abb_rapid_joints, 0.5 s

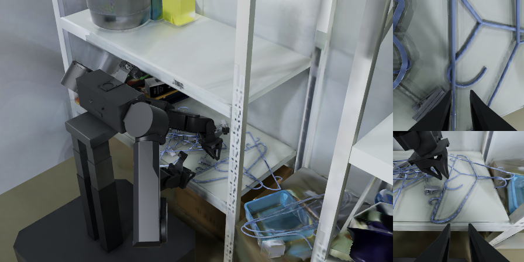R joints 40 35 34 -134 -7 -46 14, 195 -213 112, 91 2 -41, 2 -100 0, 23. L joints 46 7 -74 77 68 64 -61, 397 -159 50, 10 -31 -95, -13 -95 30, 24. Camera -833 -1286 1410, 57 57 -59, 71 -70 0
T_ROB_R: MoveAbsJ [40.1,34.9,34.3,-134.3,-7.2,-46.3,14.3], vmax, fine, tool0;
T_ROB_R: g_MoveTo 22.9;
T_ROB_L: MoveAbsJ [45.8,7.4,-73.6,76.6,67.7,64.2,-61.1], vmax, fine, tool0;
T_ROB_L: g_MoveTo 23.5;

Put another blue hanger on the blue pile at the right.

T_ROB_R: g_MoveTo 24.1;
T_ROB_L: MoveAbsJ [49.6,-5.6,-74.1,91.9,68.2,61.8,-66.0], vmax, fine, tool0;
T_ROB_L: g_MoveTo 24.0;
